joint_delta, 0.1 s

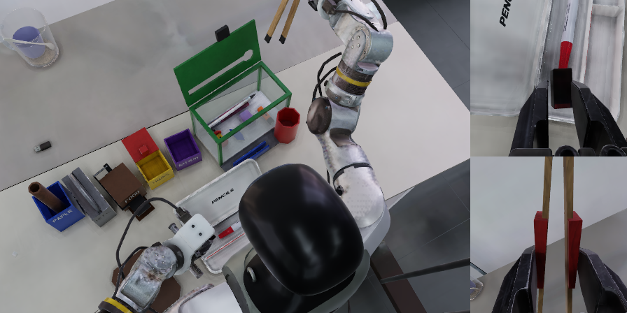R joints -78 -32 -42 10 6 82 7, 439 -295 331, 97 -7 -23, -17 -88 -45, 28. L joints -9 82 -34 -50 -41 32 -20, 149 77 57, 17 -64 -75, -97 -24 -1, 16. Camera -51 124 968, 34 -19 -92, -49 -87 0

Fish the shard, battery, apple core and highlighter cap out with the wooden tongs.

R567512545392551522573496 L502499498500496499502484
